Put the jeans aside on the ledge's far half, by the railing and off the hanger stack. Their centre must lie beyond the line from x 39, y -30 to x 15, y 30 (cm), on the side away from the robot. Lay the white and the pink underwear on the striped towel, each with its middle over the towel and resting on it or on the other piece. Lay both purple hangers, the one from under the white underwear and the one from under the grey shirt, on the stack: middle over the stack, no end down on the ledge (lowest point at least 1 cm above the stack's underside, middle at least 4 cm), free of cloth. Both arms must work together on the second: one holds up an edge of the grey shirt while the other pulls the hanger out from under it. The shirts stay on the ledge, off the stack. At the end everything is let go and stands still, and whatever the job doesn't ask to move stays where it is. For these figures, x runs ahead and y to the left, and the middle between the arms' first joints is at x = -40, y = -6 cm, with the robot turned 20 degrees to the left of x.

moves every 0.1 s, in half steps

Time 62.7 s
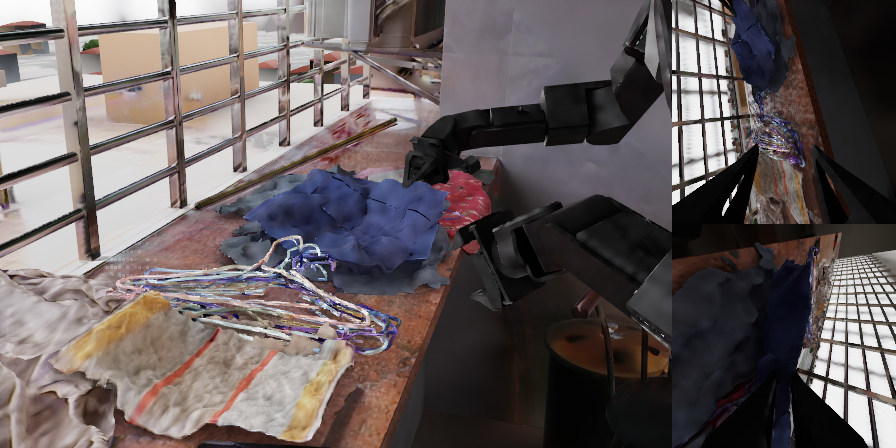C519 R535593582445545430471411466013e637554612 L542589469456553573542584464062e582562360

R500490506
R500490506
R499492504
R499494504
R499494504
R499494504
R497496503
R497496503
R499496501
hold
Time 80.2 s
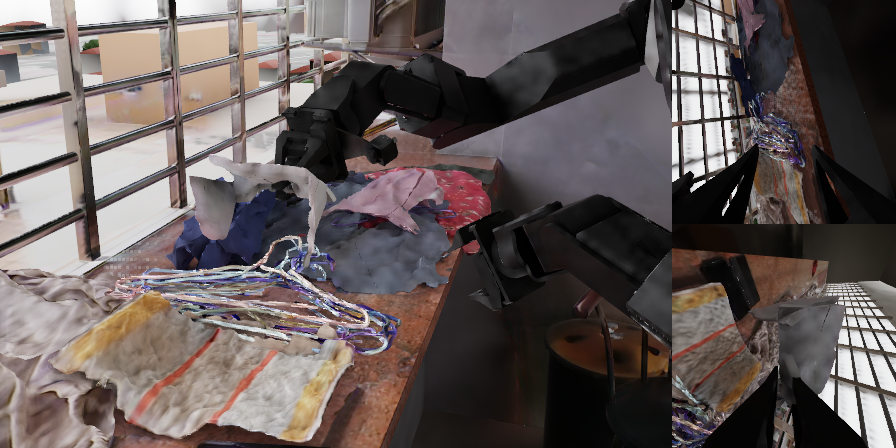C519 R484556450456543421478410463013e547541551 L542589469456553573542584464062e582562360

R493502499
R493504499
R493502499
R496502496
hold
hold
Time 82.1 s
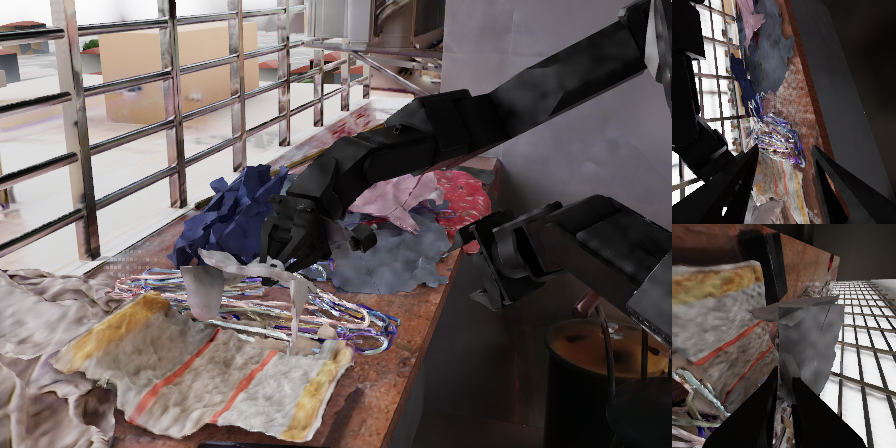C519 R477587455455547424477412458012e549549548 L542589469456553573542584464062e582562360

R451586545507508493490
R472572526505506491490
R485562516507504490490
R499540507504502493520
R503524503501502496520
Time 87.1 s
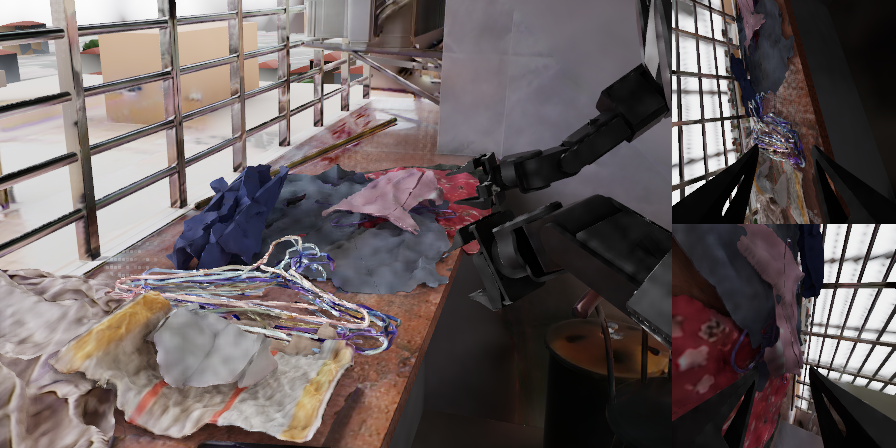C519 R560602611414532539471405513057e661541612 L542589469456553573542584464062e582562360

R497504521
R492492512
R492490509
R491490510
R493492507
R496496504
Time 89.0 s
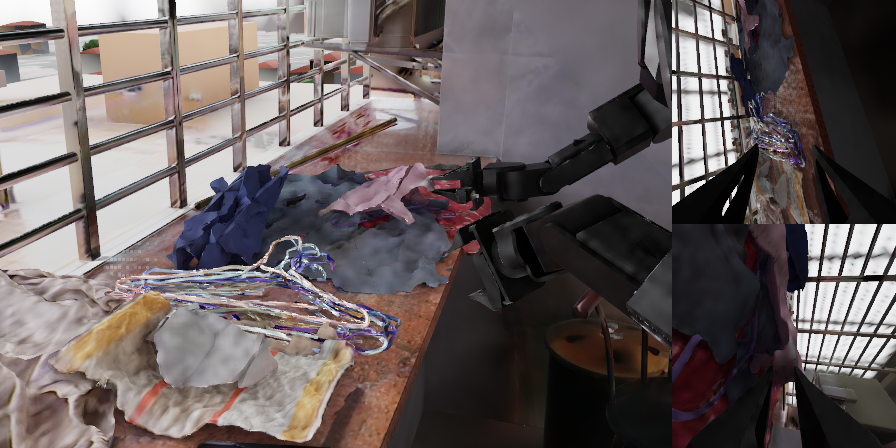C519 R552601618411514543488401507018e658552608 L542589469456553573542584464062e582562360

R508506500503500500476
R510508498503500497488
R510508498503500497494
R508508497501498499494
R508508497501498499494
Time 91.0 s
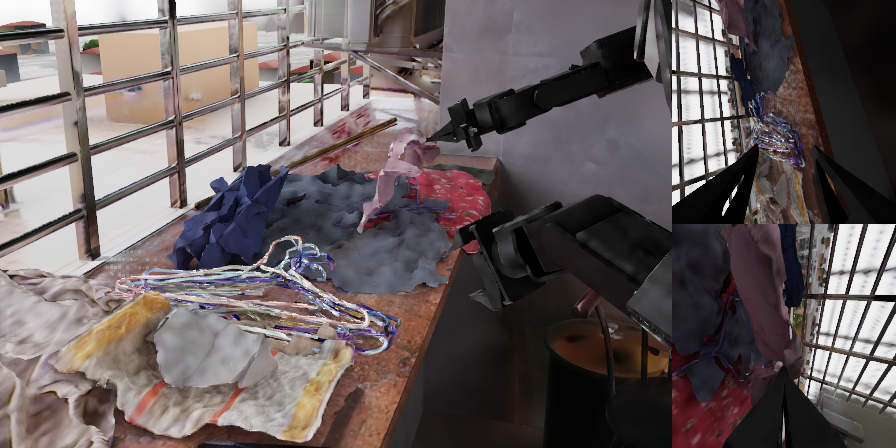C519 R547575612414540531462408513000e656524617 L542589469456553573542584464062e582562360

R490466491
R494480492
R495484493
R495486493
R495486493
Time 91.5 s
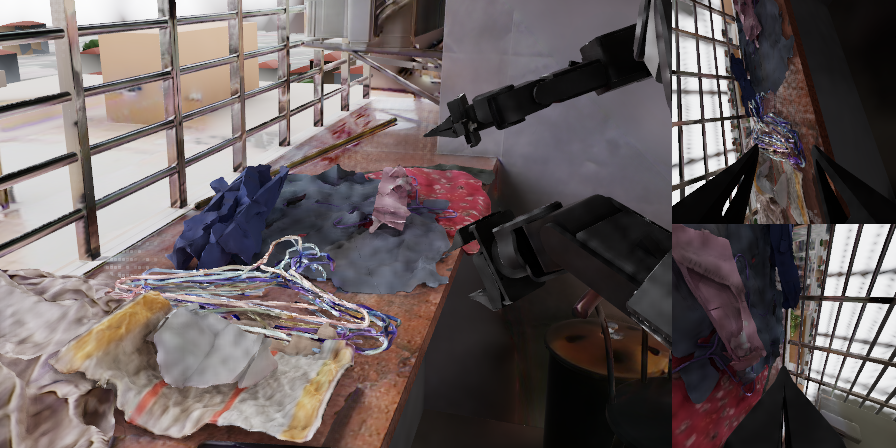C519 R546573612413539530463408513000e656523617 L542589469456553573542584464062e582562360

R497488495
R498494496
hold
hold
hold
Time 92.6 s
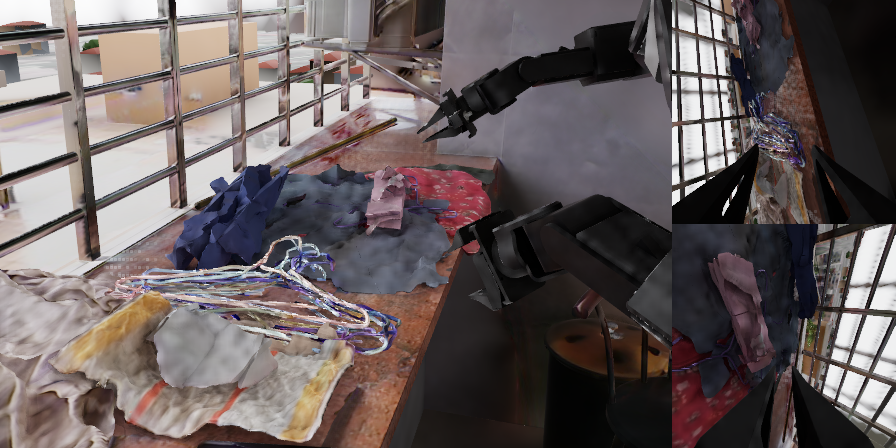C519 R543575610423561517441421516022e652524618 L542589469456553573542584464062e582562360

R469528523476492455520
R462526525476492455530
R460528523476492455520
R460532523475494453529
R464536519472492451520
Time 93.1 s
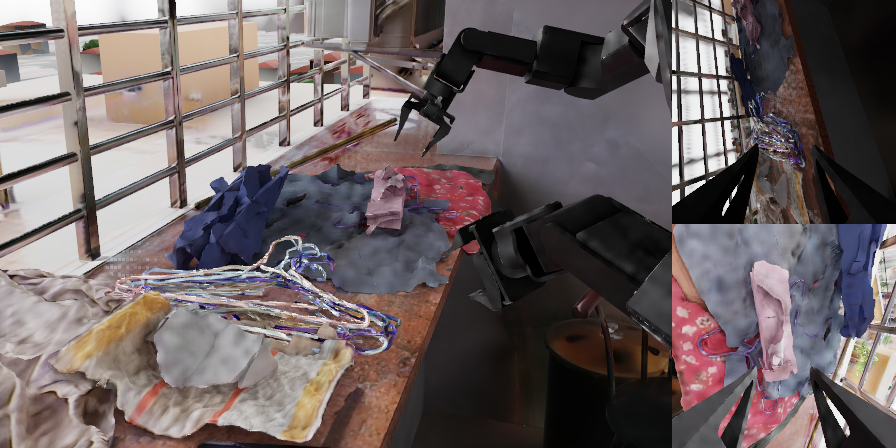C519 R537581612456590494411458518066e630532619 L542589469456553573542584464062e582562360

R463538518472492451529
R464540522476494449520
R472564504479496457521e376436483
R480586498488498465511e391450475
R504588498496500475507
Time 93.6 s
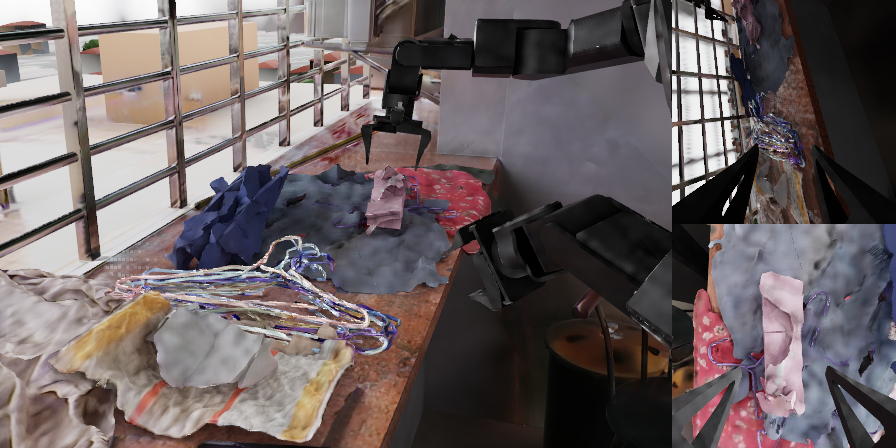C519 R530593612488596475401491514098e602523616 L542589469456553573542584464062e582562360

R506572503502504486500
R501534496
R508526500498504496500
R507518495
R504516493e494498497
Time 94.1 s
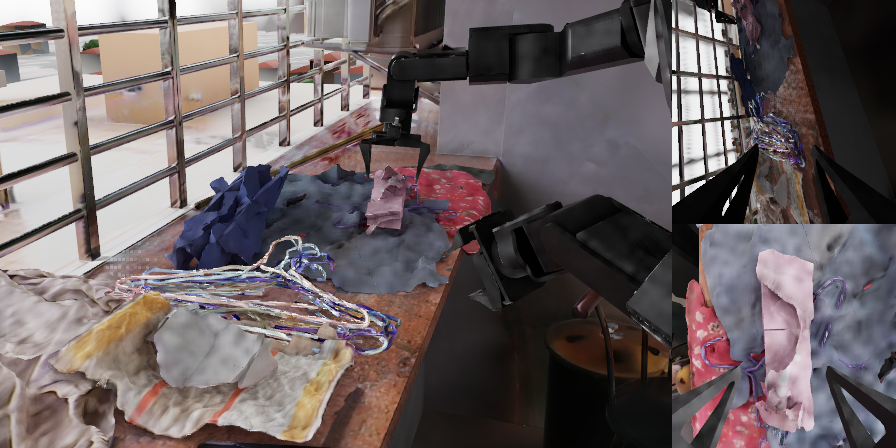C519 R529598612490596475401493515098e599525614 L542589469456553573542584464062e582562360

R504514493e494496497
R509512505
R500502506
hold
hold
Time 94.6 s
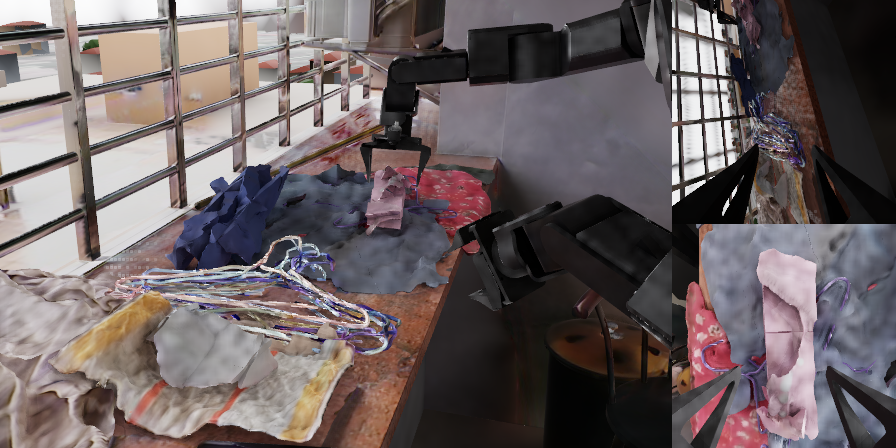C519 R530599612491596475401495516098e598525614 L542589469456553573542584464062e582562360

hold
hold
hold
hold
hold
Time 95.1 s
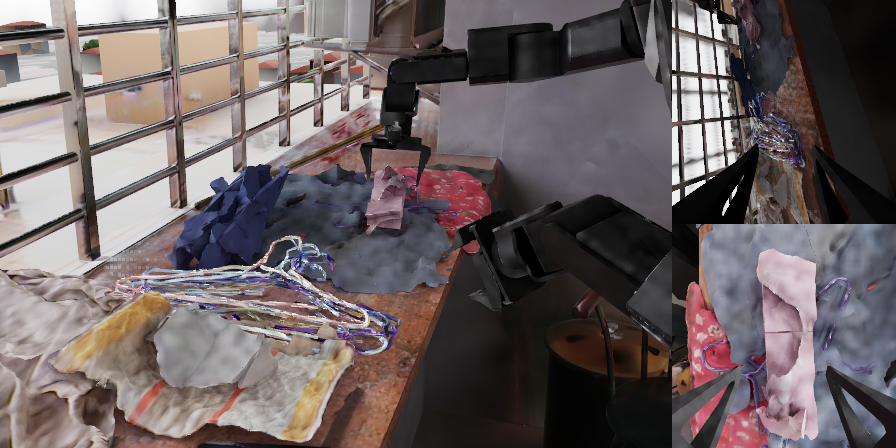C519 R530599612491596475401495516098e598525614 L542589469456553573542584464062e582562360

R497514495
R497530492
R499552483
R507570480
R510570480497500495500e481520488
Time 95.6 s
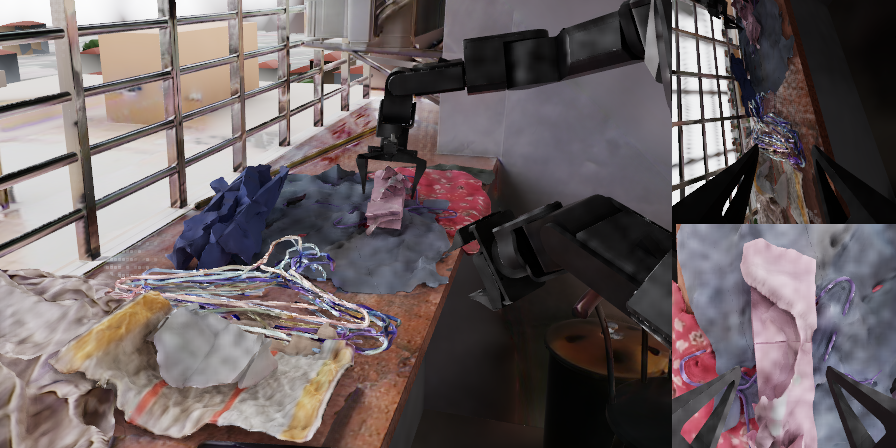C519 R528605610489596476402493516098e596527613 L542589469456553573542584464062e582562360

R508556485e482510490
R511532499503498494460
R504510504503500497460
R504506504503500497460
R503504503501500499460
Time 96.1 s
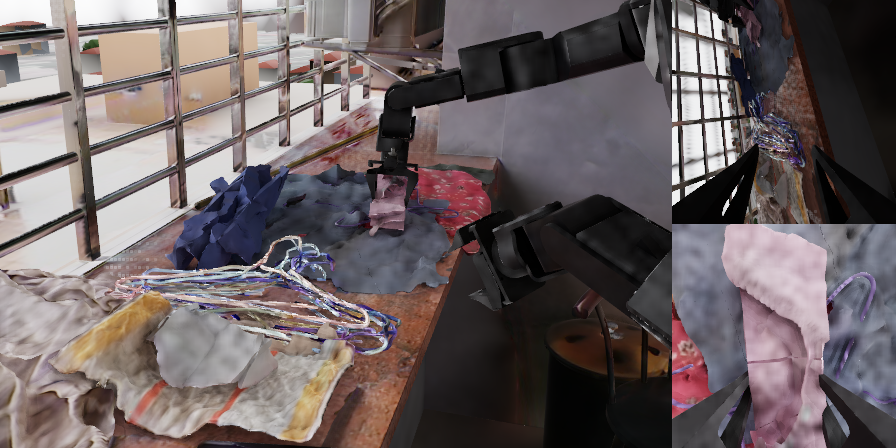C519 R529612608491596474401495516061e594529612 L542589469456553573542584464062e582562360

R503502503500500500460
R503502503500500500460
R503502503501500499460
R504494501
R503484500
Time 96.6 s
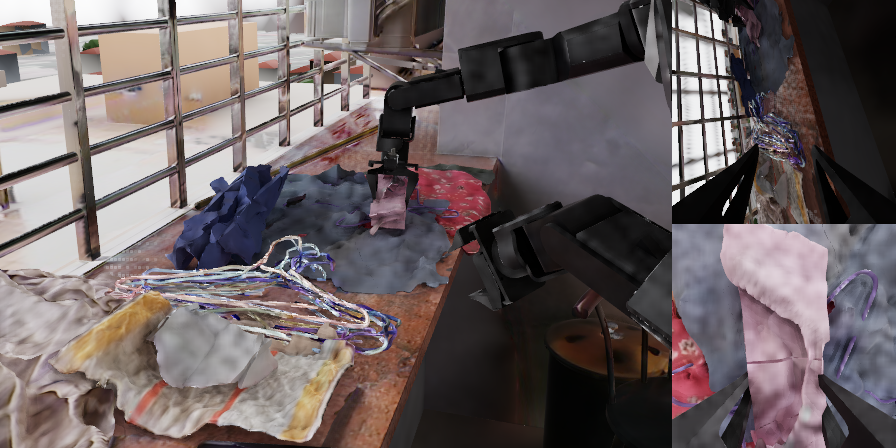C519 R529612608492596475401496516060e594529612 L542589469456553573542584464062e582562360

R499474499
R494468497
R491472498
R491480498497500506490
R494488495
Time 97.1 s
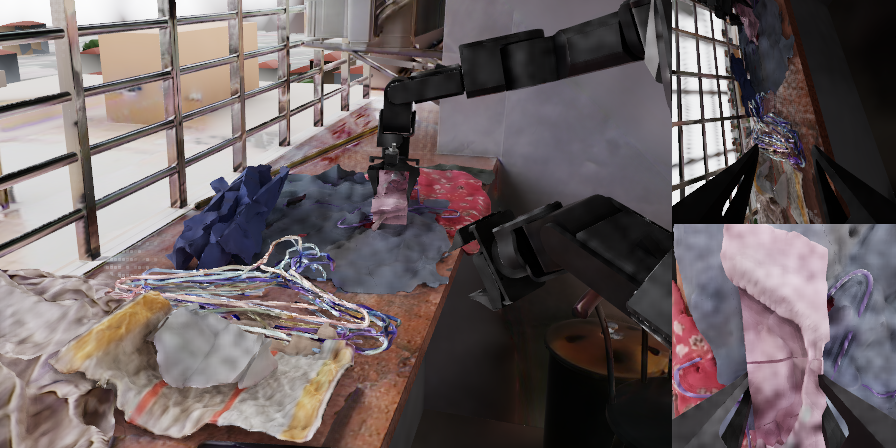C519 R530610609493597476401497516060e594527612 L542589469456553573542584464062e582562360

R494488495
R496488496
R496488496
R497492497
R496494499
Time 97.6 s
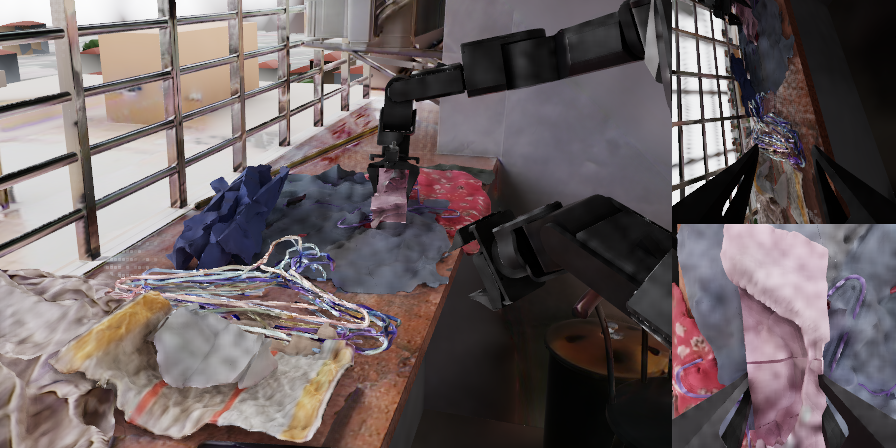C519 R529609608492596475401496516060e595527612 L542589469456553573542584464062e582562360

R499496499e497490500
hold
R503500505
R506508505
R504508501
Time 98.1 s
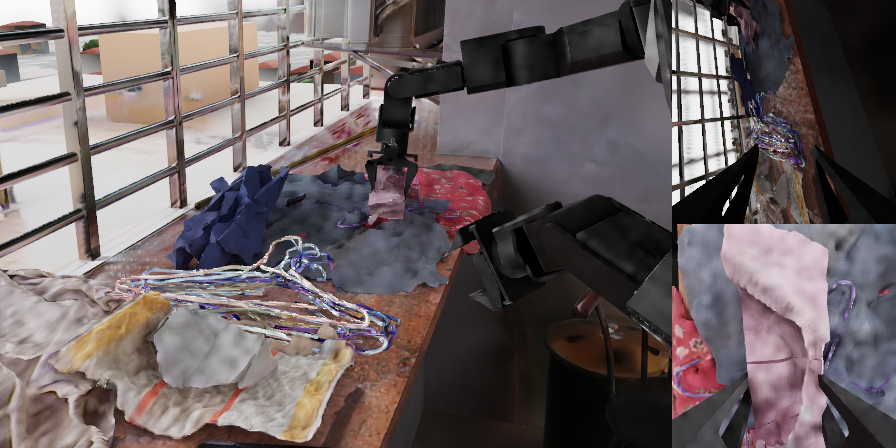C519 R528607608490596474401494516060e595526613 L542589469456553573542584464062e582562360

R504508501
R503504500
hold
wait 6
R499494483
R498490466
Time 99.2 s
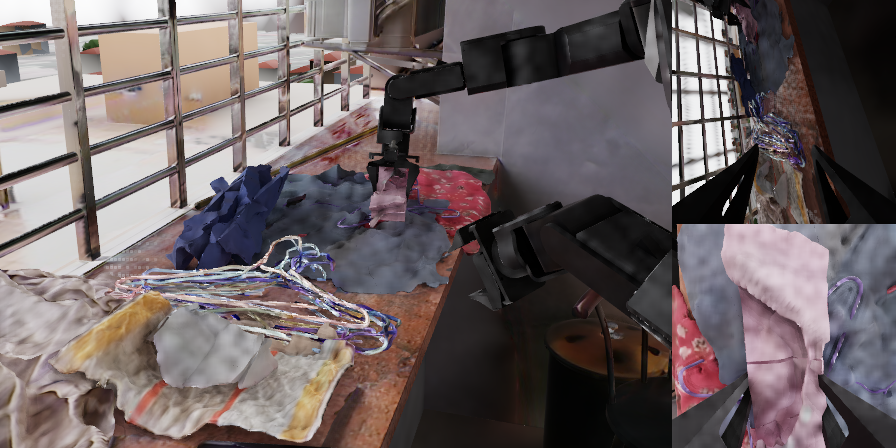C519 R529608607492597476402496517060e595526613 L542589469456553573542584464062e582562360

R495480425
R492472396
R487476373497498503490e503514500
R489482369499502501490e488500495
R500496368503502497490
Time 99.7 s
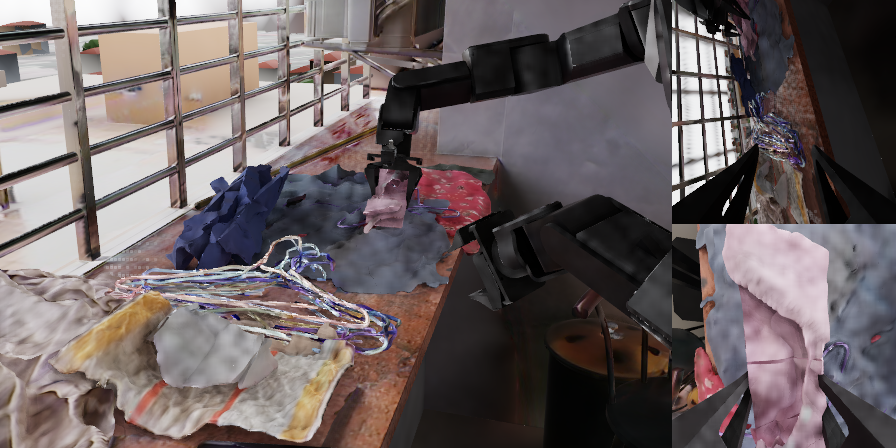C519 R527603582490597476403497525060e596530612 L542589469456553573542584464062e582562360

R494496363500506497490
R495504356499504499490 Le490490496
R496510351496504499490 Le487490496
R507538388 L503502500
R510562426497494497490
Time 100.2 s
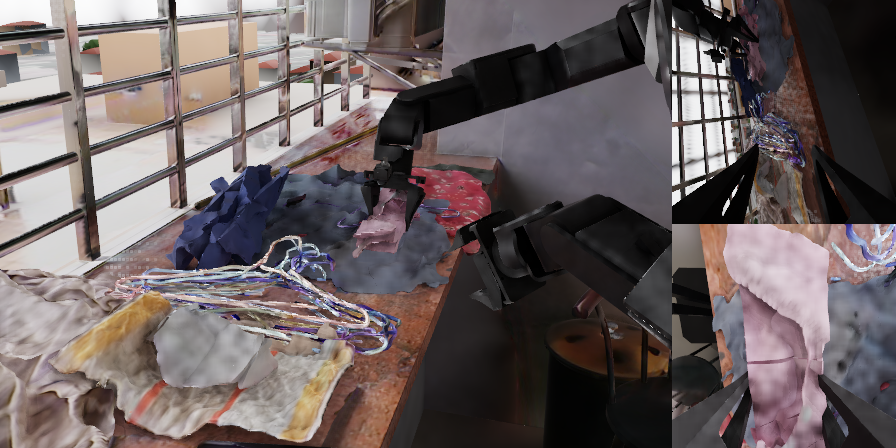C519 R525606555489596476406498533060e590536608 L542589469456553573541584464062e581561360

R505566470
R504556487
R497530500501502499525e498526490
R499514499501500499525e501518493
R500508494499500499523
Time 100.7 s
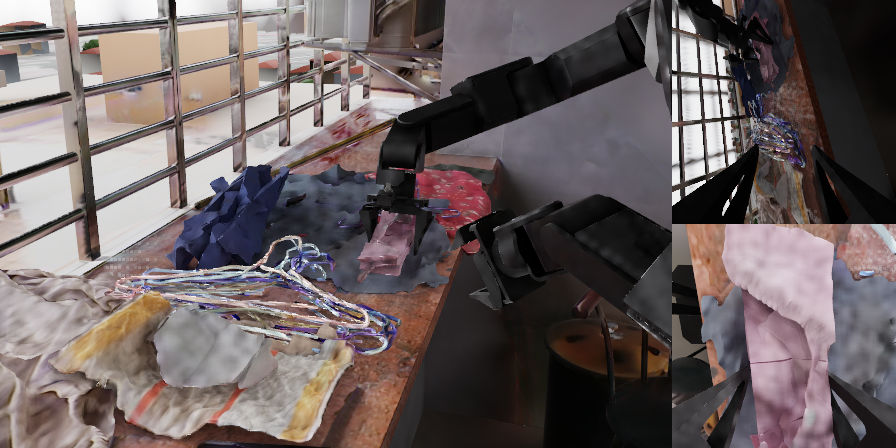C519 R527615553491597476405500532080e589541606 L543589469457553573541584464062e581561360

R496504496499500501506
R493500496
R493502496
R496502496
R497484497 L489494509495496493505
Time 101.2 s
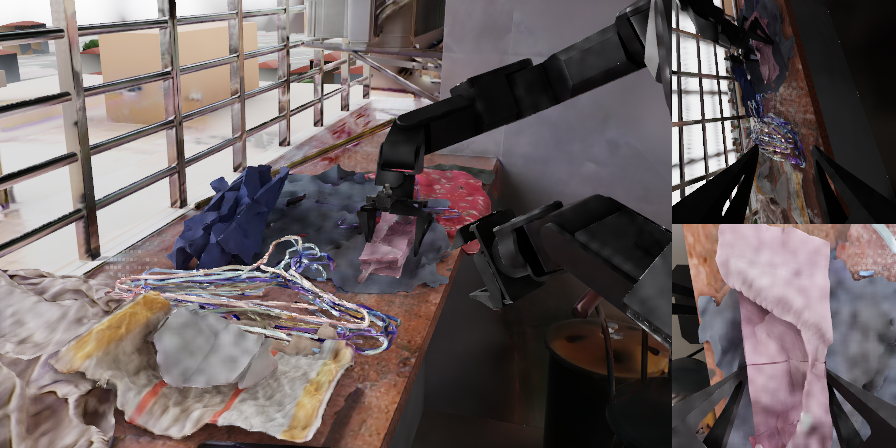C519 R526615553491597476405499532083e589541606 L543590469458555572544582463062e578562362

R499462499 L478490518491494484505
R498424496 L446462545489488477517e405560579
R493390499 L433454563484482464514e364562612
R496380523500514508500 L403448590481480467521
R509392541502528507500 L416470602475480453515
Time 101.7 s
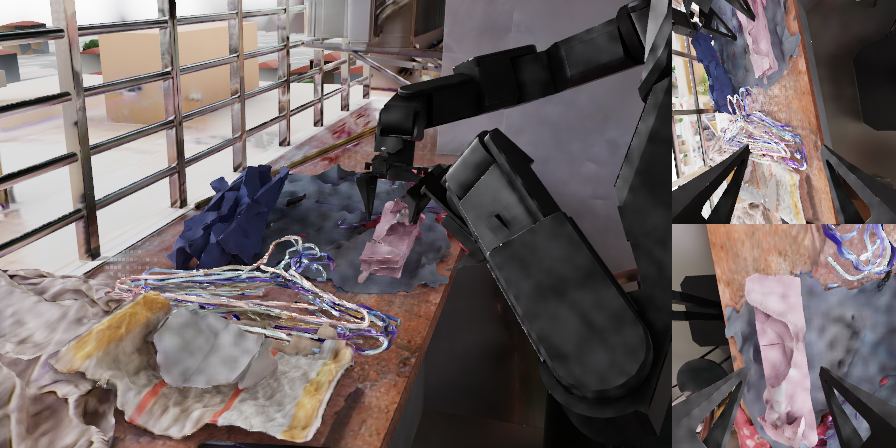C519 R526598555490597477409501541083e592535609 L533582481473579555573554459087e551569383

R537438563500542503489 L433490623475482456516
R544470571499552504489 L445498633477484460509e368458653
R554492575499558501484 L475510642484488461506e393450646
R560504570499556499492 L475514636482490476500
R556498566497556500488 L491518639486492474500
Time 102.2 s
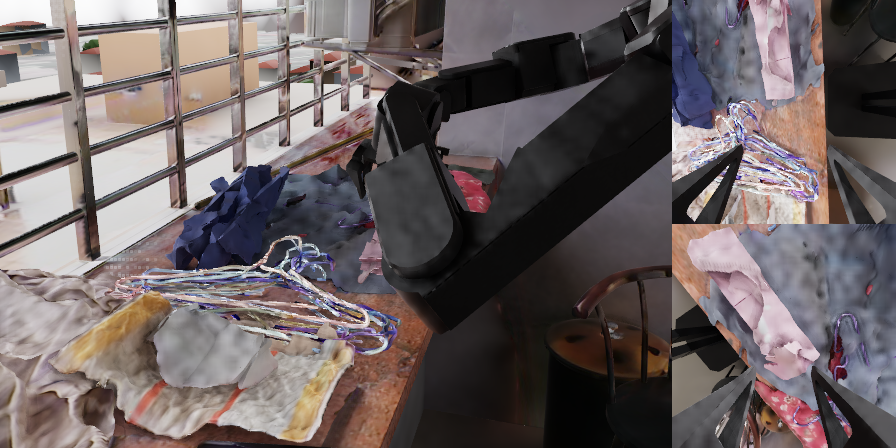C519 R535593575479597487442498581062e613529618 L523580512493592539590522463099e523560419

R552494568497558500492 L501524646487494475500e459464651
R553498569497556500487 L496526642486494477500e470456645
R553500569497556500492 L490526636486492480500
R553498572499558499488 L498560616491492484500
R551496572499558499492 L509590592492494488500e509488594
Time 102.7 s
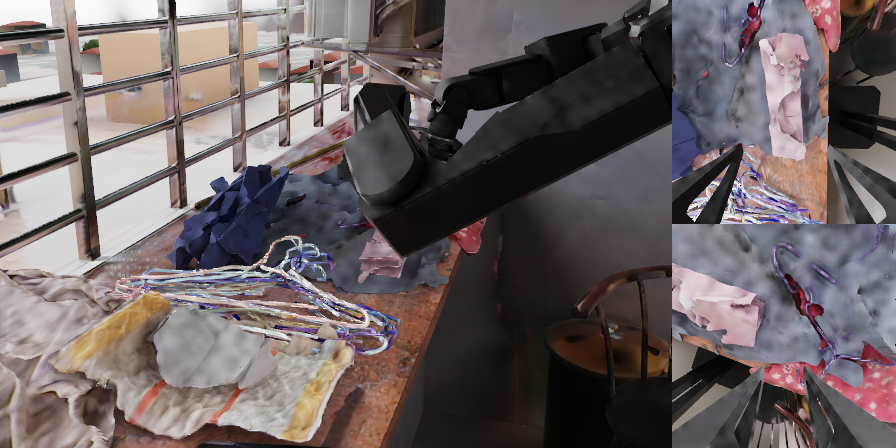C519 R547594596475597499494499600042e629526620 L523588545509594534594503466099e518553450

R551510575500556500487e554494500 L507592546490496493500e504486555
R551524581500556500492e550498499 L500572518490498499500
R546556571499540499493 L498526514
R535574572500524500500 L506508514
R527570557500516497500 L513502512e492478512
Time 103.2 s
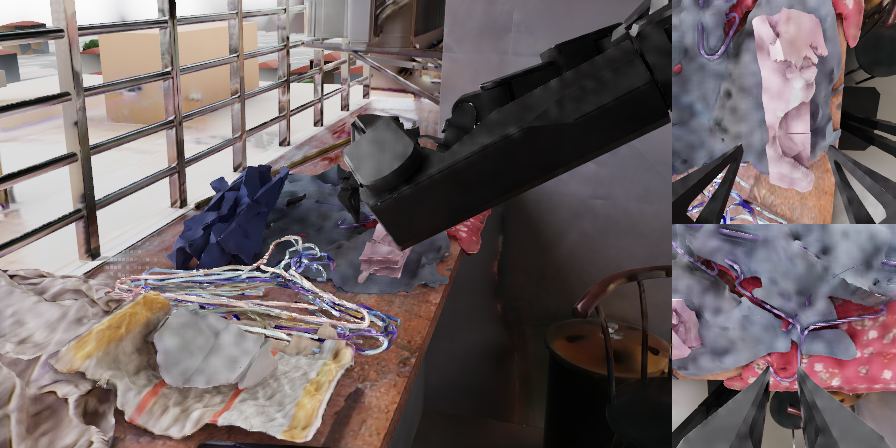C519 R556605612474596507528500596030e637526620 L523599548510595530595500469099e519552456

R525556541500510494500 L512504511e491472510
R509526516
R506514505 L502498504
R501506496 L502500504
R501504496 L504502504
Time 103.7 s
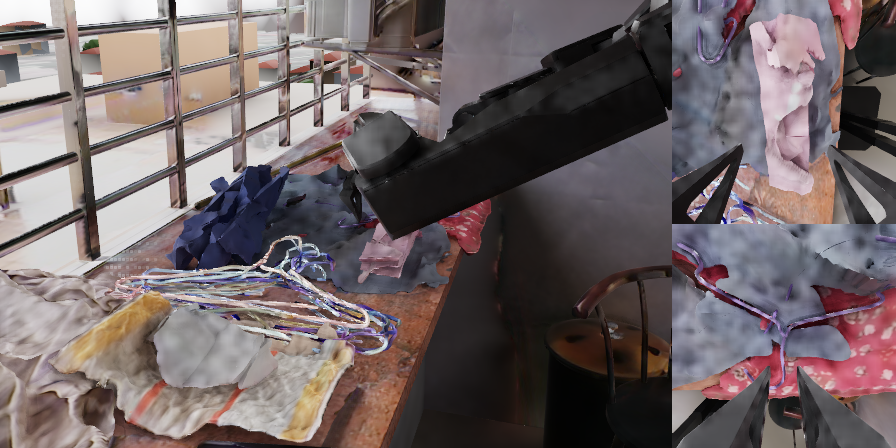C519 R557609617475597509531499595030e637527620 L523599549509595529595501468099e517548457

R503504497 L506502503
R503504497 L504502501
R503504497
R503502497
hold
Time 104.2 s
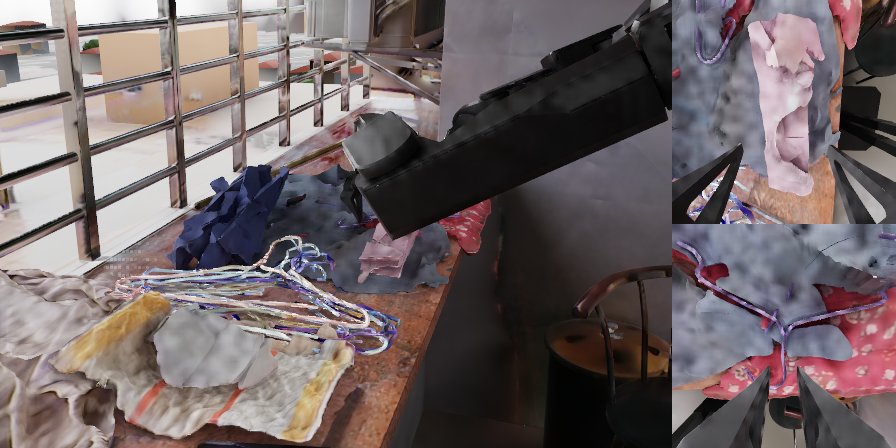C519 R558609616476597508531500595030e637527620 L524600549509595529595501468099e518548458

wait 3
L506512508496500502500
L509526514489500503500
L514546523481502507500
L513560528475500510500e521482581
L507556522476498508500e521478575
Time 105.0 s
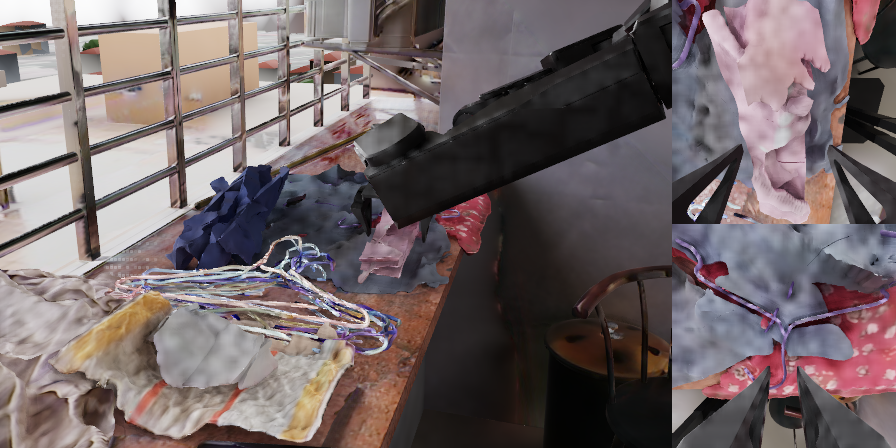C519 R558609616476597508531500595030e637527620 L529609554507598517594499467099e521548468

L498540514479500508500
L485516508489496506500
L486506501496498504500
L489500498
L490498496
L487498496
L490498496
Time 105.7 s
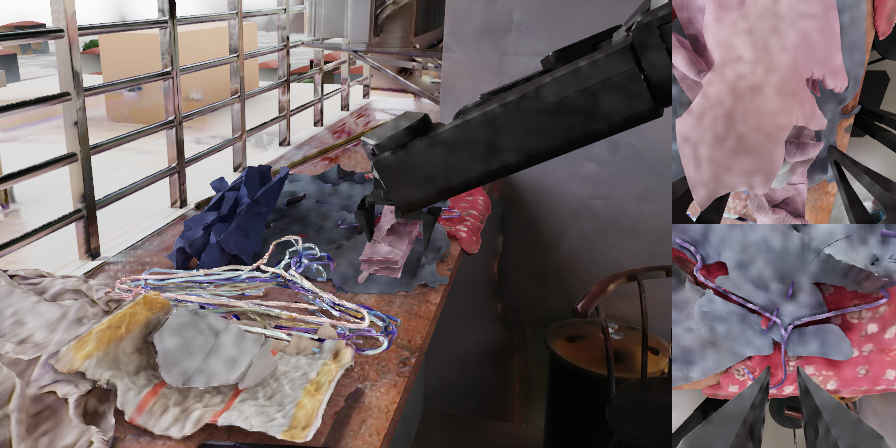C519 R558609616476597508531500595030e637527620 L529613556504599511594500467099e523546475

L490498496
L494500497
L496500499
L496500499
L496500499
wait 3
L499504499
L499508499
L499512499
L501516499
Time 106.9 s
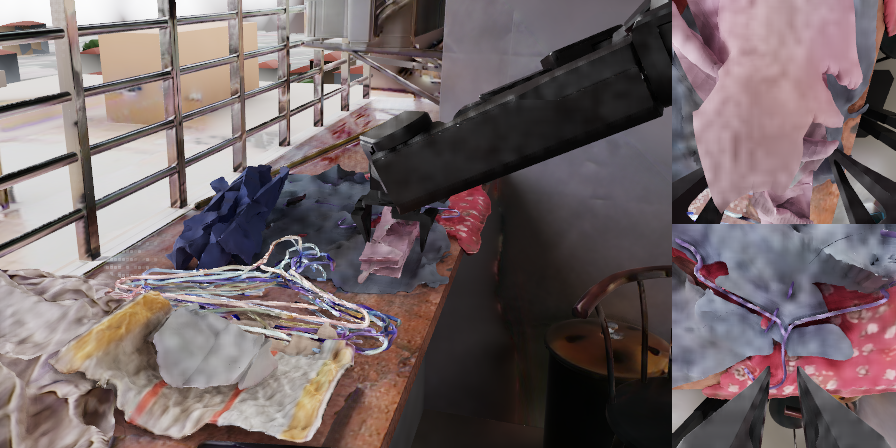C519 R558609616476597508531500595030e637527620 L527613556503599511594501467099e523546475

L504516498e500492508
L506516500e500490508
L504512498
L500500500
L500500500500500500500
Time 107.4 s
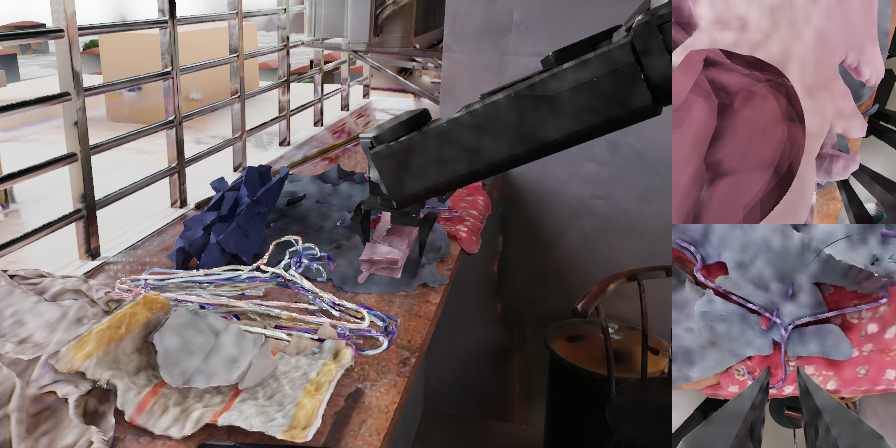C519 R558609616476597508531500595030e637527620 L527616555502599511594501467099e523544475

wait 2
L503498503
L504494501
L501496501500500500460
L503496503500500500460
L506498503501500499460
L504498501501502499460
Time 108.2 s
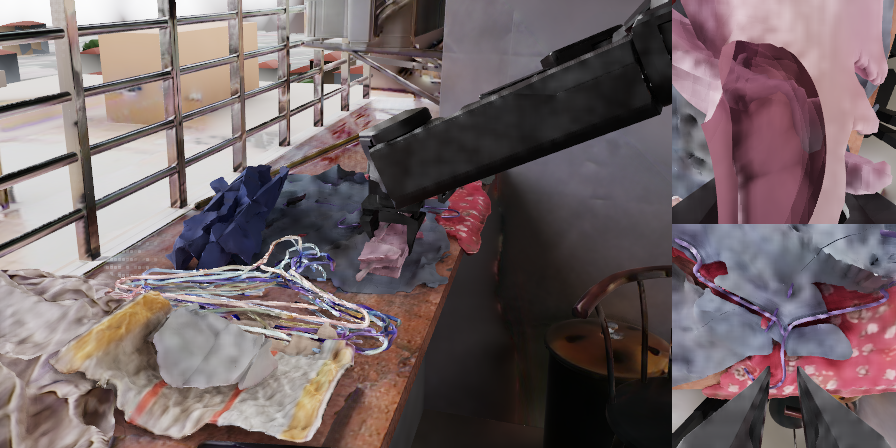C519 R558609616476597508531500595030e637527620 L526615555502599511594502467060e523544475

L504498501501502499460
L503498503500500500460
L503498503500500500460
L503480500
L503462500
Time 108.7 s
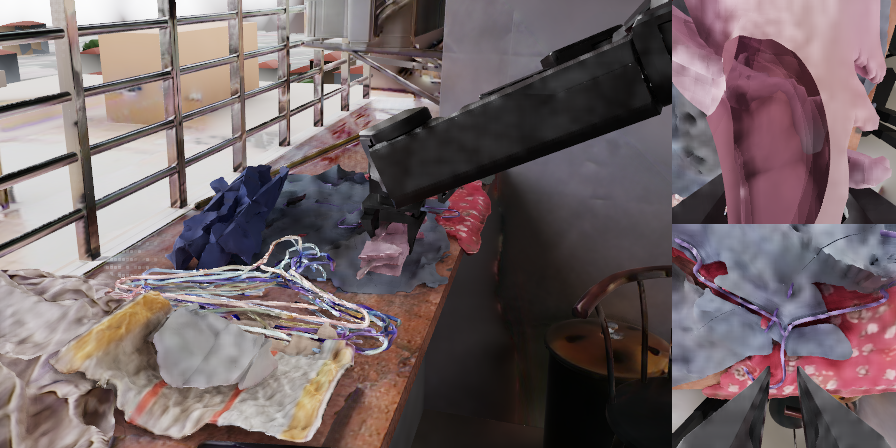C519 R558609616476597508531500595030e637527620 L527614555502600509594501467059e523544475

L503466505
L496482504
L496498499
L497500497
L496500496
L497500497
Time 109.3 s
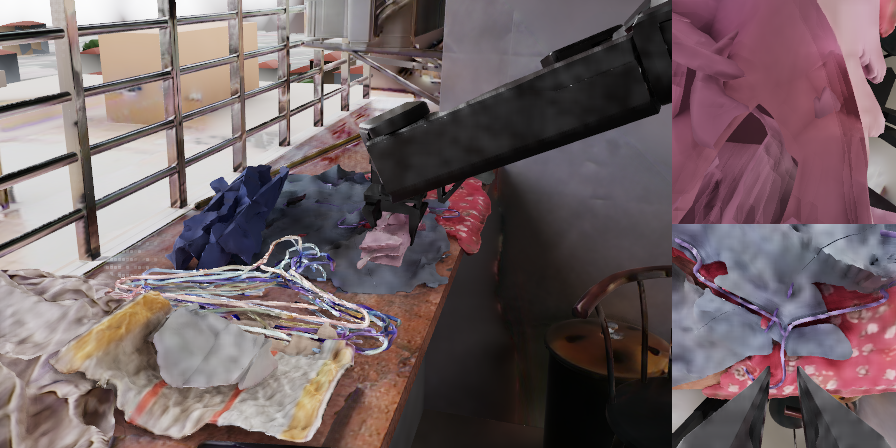C519 R558609616476597508531500595030e637527620 L527611556502599510594502466059e522542475

hold
hold
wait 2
L500482492
L498462485
L496426475
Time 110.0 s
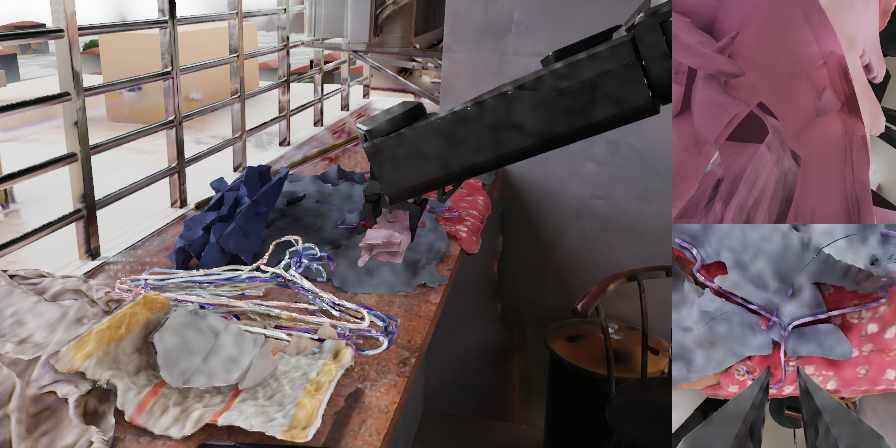C519 R558609616476597508531500595030e637527620 L527607553503600509595500468059e520540471

L491398468
L488388454506504503490e454418440
L485396438506504503490e455410430
L467428406499506510490
L470458393
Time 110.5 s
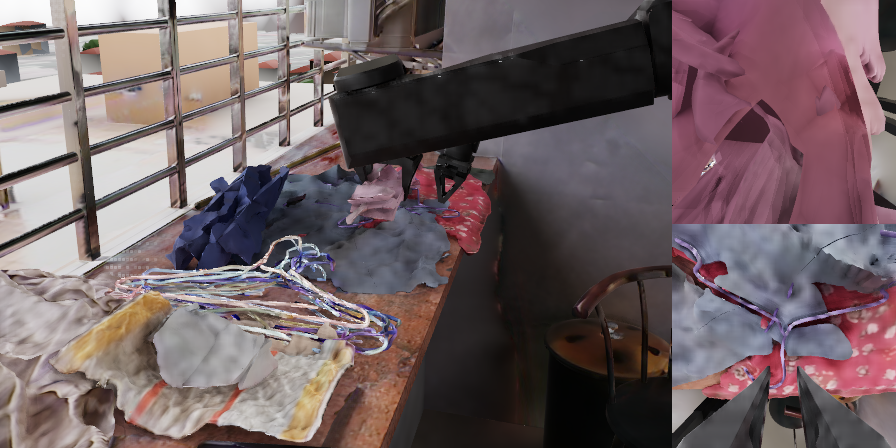C519 R558609616476597508531500595030e637527620 L521585537502599511595501468059e511526454

L471486383e478460389
L468492383e484452389
L459494375496506504490
L462500377
L464504379
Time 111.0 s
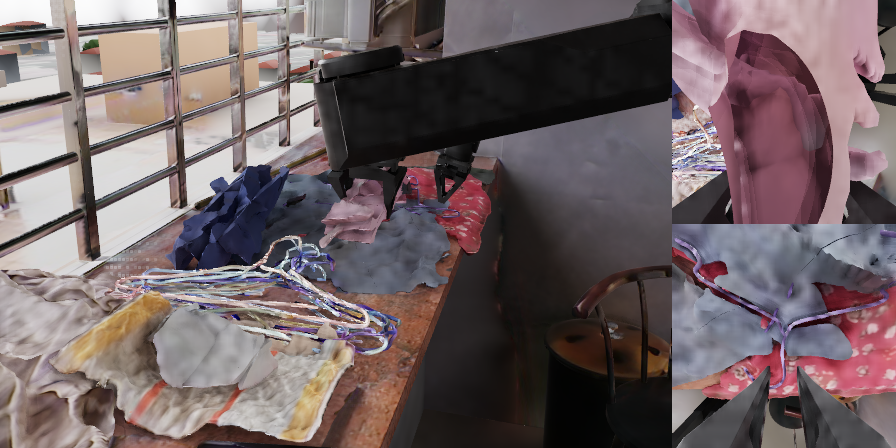C519 R558609616476597508531500595030e637527620 L512583507504599512594500466059e509519425

L462502380e514460397
L461500379e519456401
L458498376496502504490
L458500379
L458502379
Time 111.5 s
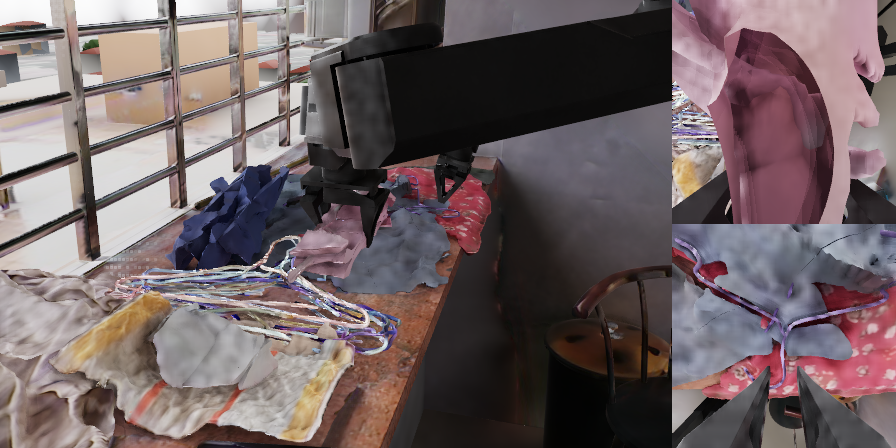C519 R558609616476597508531500595030e637527620 L504583478505599512593500464059e515513401

L454502378
L449502377
L445502376496494502490
L444500377497494503490
L444510380497494503490
